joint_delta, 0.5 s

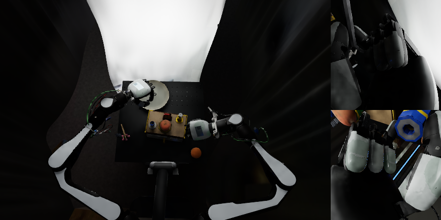R joints -19 -49 68 -102 69 -14, 370 -150 109, -15 7 -99, 13 -99 -10, 41, tips 40 103 69, 43 40 79, 23 76 1, 39 72 -12, 53 71 -25. L joints 9 -60 77 89 -23 -38, 502 91 175, -34 -67 -66, 78 -60 20, 5, tips 34 -87 72, 36 -60 78, 15 -76 10, 30 -76 -4, 44 -76 -15. Camera 64 6 1184, 37 0 -93, 3 -100 1

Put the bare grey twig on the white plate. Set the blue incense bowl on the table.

R304464499659317398459 L575243636397906810495t500500500i500500500
